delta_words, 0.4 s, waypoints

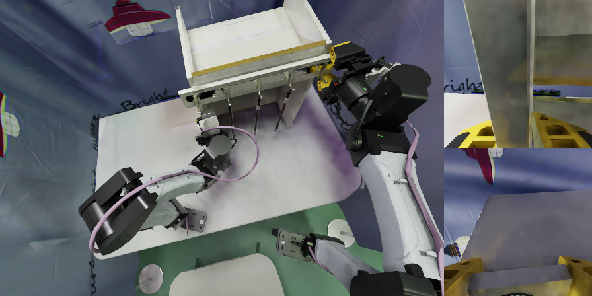R 220 382 356, -28 9 95, 1 100 -9, 62. L -117 547 318, -31 7 95, 95 1 31, 14. Camera 734, -11 93 35, 99 11 0

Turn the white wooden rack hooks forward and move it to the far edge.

R right 15 up 16 away 16 tipaway 4 cw 3 tipleft 1 close 8 L right 24 up 3 away 6 cw 2 close 8
